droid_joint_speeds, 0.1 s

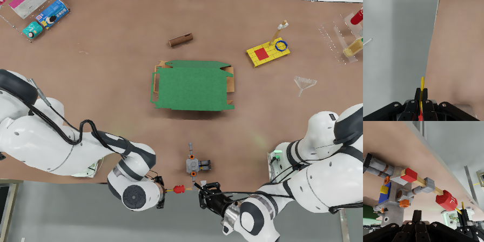R joints 102 6 27 -146 -84 126 -37, -170 -59 137, 46 67 -59, -82 57 0, 0. L joints -90 2 -26 -149 15 159 134, -200 91 109, 1 -18 -98, 99 14 -2, 6. Camera -145 23 1114, 26 0 -96, 5 -100 1

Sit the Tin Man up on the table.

[0.00, 0.00, 0.00, 0.00, 0.00, 0.00, 0.00, 1.00, -0.07, -0.53, 0.16, -0.01, -0.27, -0.28, 0.36, 1.00]
